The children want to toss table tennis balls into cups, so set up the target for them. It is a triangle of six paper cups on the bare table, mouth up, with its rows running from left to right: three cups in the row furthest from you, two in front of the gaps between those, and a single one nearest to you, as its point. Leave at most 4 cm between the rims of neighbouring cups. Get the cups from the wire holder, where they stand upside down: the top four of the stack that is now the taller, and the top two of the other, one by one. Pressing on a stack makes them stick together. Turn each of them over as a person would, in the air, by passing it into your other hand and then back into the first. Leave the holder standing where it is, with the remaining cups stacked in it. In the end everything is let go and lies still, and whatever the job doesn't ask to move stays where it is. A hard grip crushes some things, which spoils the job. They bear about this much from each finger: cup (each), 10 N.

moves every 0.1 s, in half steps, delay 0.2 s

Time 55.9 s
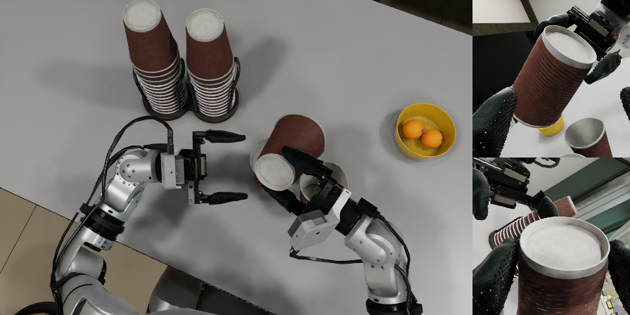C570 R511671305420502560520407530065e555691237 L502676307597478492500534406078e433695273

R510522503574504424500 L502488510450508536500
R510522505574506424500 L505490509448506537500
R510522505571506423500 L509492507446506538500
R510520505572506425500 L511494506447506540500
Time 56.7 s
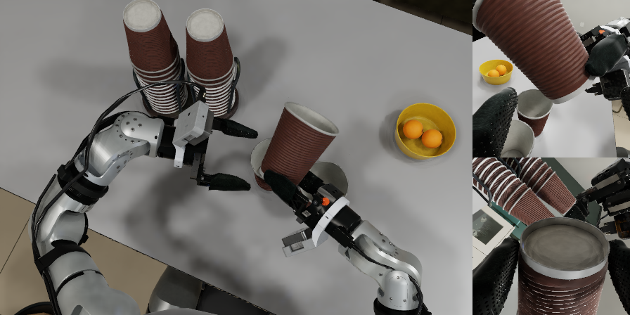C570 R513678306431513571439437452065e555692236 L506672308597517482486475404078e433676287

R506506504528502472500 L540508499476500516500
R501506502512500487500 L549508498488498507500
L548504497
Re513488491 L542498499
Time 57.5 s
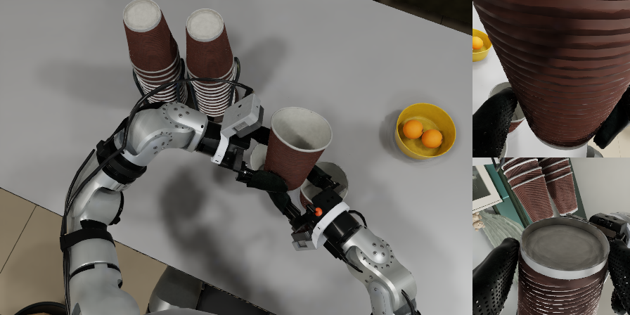C570 R514679306435512575427463442065e556691233 L519675306594525476488457410078e445673293

L500490504
L500490504
L500490504
L500490504
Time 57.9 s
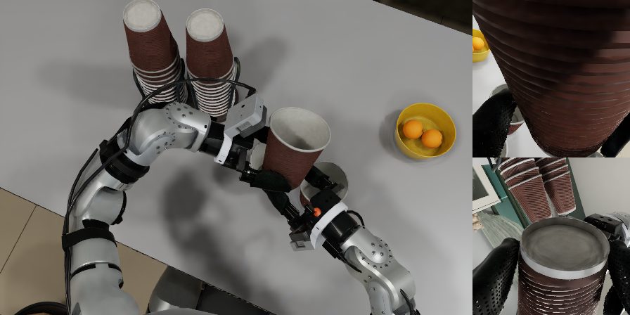C570 R514679306435512575427463442065e556691233 L520675307594526476489458410078e446673293

L500492504
L501492502
L501494502
hold
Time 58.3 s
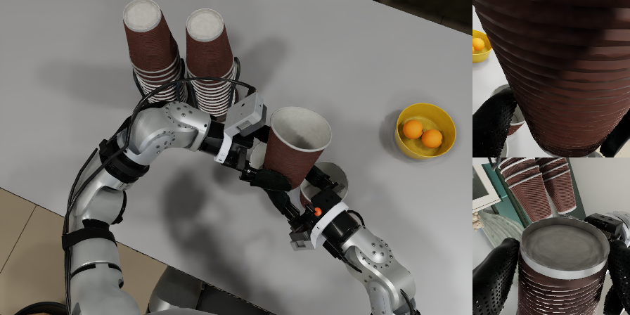C570 R514679306435511575427463442065e556691233 L520675307594525477489458410078e446673293

hold
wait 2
L500500500500500500495
L500500500500500500495
L500500500500500500495
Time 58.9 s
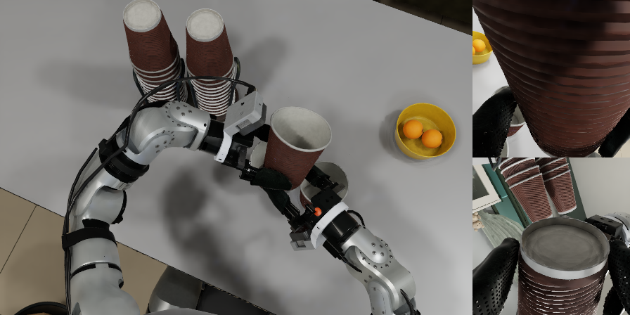C570 R514679306435511575427463443065e556691233 L520674307594525477489458410076e446673293

L500500500500500500495
L500500500500500500495
hold
hold
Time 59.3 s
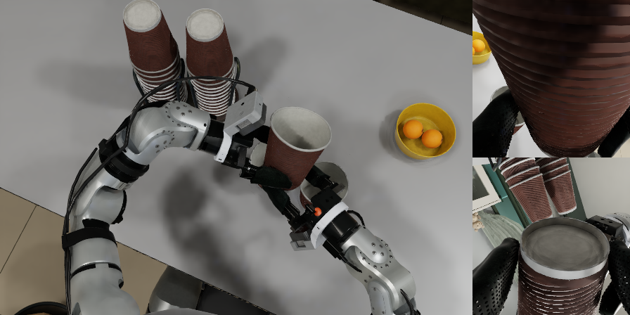C570 R514679306435512575427463443065e556691233 L520674307594525477489458410071e446673293

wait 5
R506498493500500500511
R512496487500500500511
R530490467501500502507
R543482449
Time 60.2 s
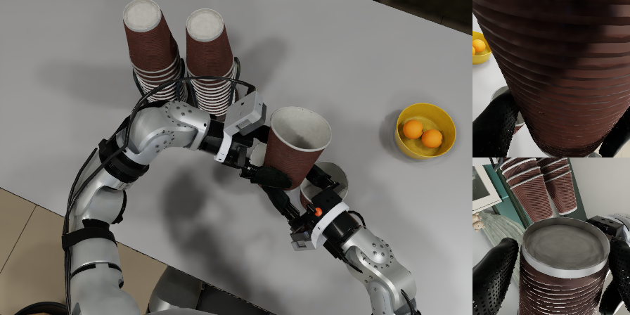C570 R515680306436513575426463443074e557690231 L520674307594525477489458410071e446673293

R570474454502508516500 L491504505504492500500
R588464466504516528500 L483506511507486502500
R621458492505530552500e501496448 L455518528516466502500
R649454509506542566500e497500465 L433526543524450501500
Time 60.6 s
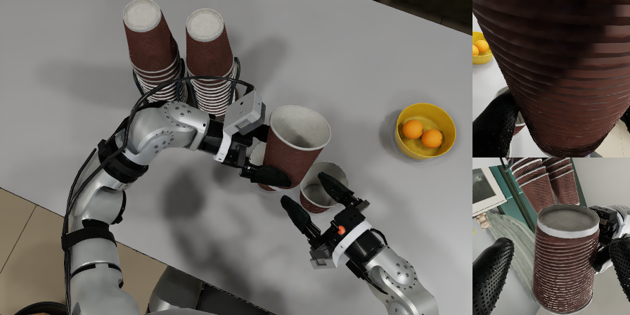C570 R526678298438509578427457447075e559689222 L519675308595526481493459409071e443675292

R657456517504546578500 L414530555533434502500
R654460516501546581500 L409522559539430500500
R609472511489528583500 L408522561541426501500
R566484505482510588500 L407522564541426501500
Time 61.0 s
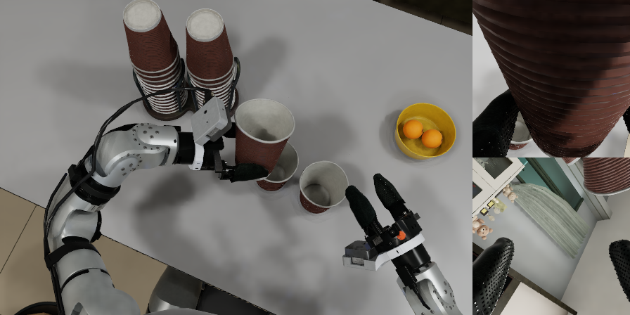C570 R550672301460488591439429464075e559689218 L505683317593530520528473408071e433682284

R525490499478492592500 L428542558539436502500
R509492496476486595500 L447564551535444502500
R503492497476482595500 L473594536527458503500
R499496498475482595500 L492618524522470507500
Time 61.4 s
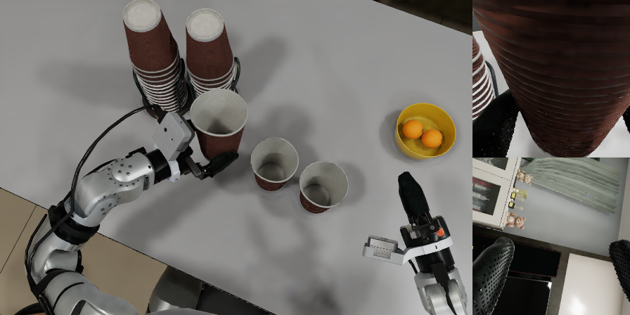C570 R559670302471482594483404477075e558691218 L491692327577523559562489423071e428692271

R501502497473482596500 L508630521516480507500
R499502498473482596500 L518636519512488508500
R495498498475480595500 L522628519507496508500
R495500498475480595500 L524622519505500507500
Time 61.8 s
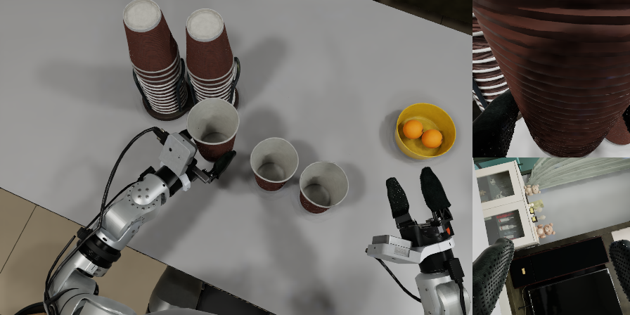C570 R559669302473481594538408493075e557692218 L491712333565518573575495434071e434701263

R495502498481486563500 L521594511504502505500
R495502498491492531500 L516574502502504506500
R497500499497498508500 L510546494502506506500
L510528492501506504500
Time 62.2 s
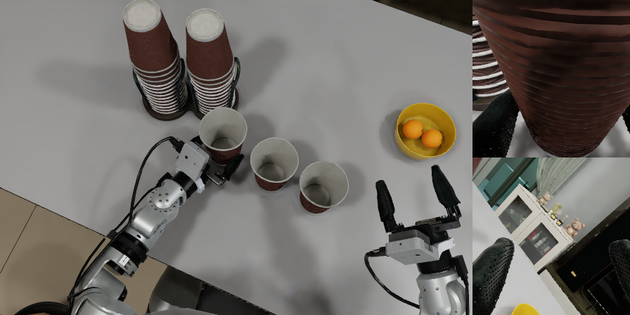C570 R559669302473481594572431506075e556693217 L494729337563518575577497436071e442705264

L510516488501506502500
R497500497 L510508488
L512506487
L512506487
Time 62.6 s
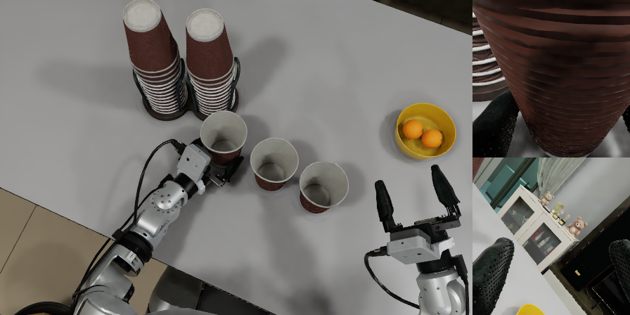C570 R559669302473481594572431507075e556693217 L494732338563518575577498436071e445705265

L510506488
L510506488
L508504488
L505504492
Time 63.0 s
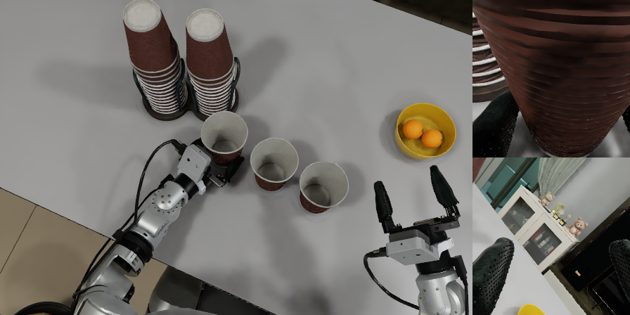C570 R559669302473481594572431507075e556693217 L494732337564517575576499435071e445705265

L502504493
L499504498
L499504498
hold
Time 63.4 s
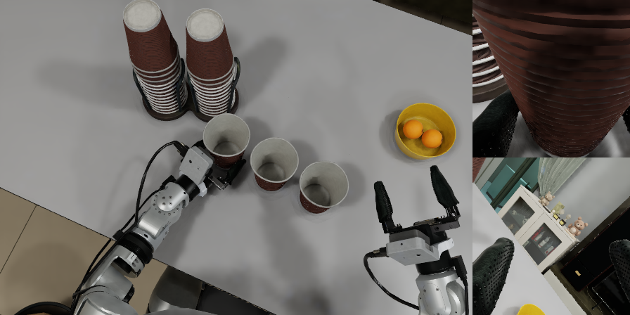C570 R559669302473481594572431507075e556693217 L495732336565517574575499434071e444705264

hold
L493500492498500501508
L487500483498500501508
L471490468500500500505
L459476460
L455446455
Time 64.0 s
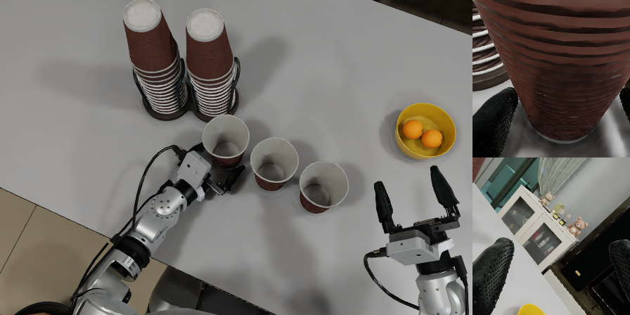C570 R559669302473481594572431507075e556693217 L493734332566520573574499433077e441705261

L459418460505498496500
L464378473509492495500
L464354484510488492500
L457338512519468488500
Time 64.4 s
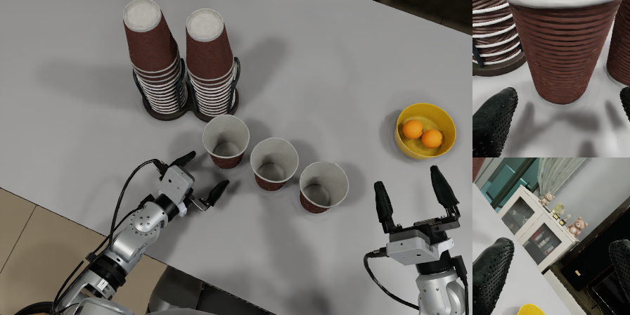C570 R559669302473481594572431507075e556693217 L484725324565521573575500434077e432703253

L446338533527450485500
L435348559531438486500
L426360576532438488500
L418376594528440489500
